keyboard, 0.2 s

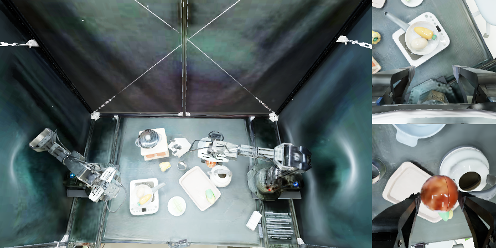R 136 1097 312, 2 100 -2, 98 -2 -19, 51. L -329 1024 159, 33 93 -17, -47 0 -88, 63. Camera 1249, 0 90 44, 100 0 0

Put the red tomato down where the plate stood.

R> d14 f7 w24 q5 x4
